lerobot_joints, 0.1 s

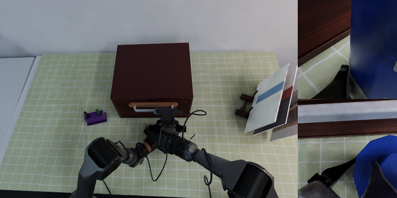R joints 56 103 -74 -41 47 77, 329 -2 128, 58 2 -81, 1 -100 -2, 36. L joints -43 120 -36 2 -57 -2, 324 3 19, 67 -64 -38, -69 -72 0, 80. Camera 3 -11 945, 47 10 -88, 7 -99 -8
{"right_j1.pos": 55.8, "right_j2.pos": 103.1, "right_j3.pos": -74.5, "right_j4.pos": -41.3, "right_j5.pos": 46.6, "right_j6.pos": 77.2, "right_grip.pos": 36, "left_j1.pos": -42.6, "left_j2.pos": 120.3, "left_j3.pos": -35.6, "left_j4.pos": 1.8, "left_j5.pos": -57.4, "left_j6.pos": -1.7, "left_grip.pos": 80}

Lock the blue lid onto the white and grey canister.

{"right_j1.pos": 56.6, "right_j2.pos": 105.2, "right_j3.pos": -77.5, "right_j4.pos": -40.9, "right_j5.pos": 50.7, "right_j6.pos": 81.7, "right_grip.pos": 0, "left_j1.pos": -42.6, "left_j2.pos": 120.3, "left_j3.pos": -35.6, "left_j4.pos": 1.9, "left_j5.pos": -57.5, "left_j6.pos": -1.9, "left_grip.pos": 39}
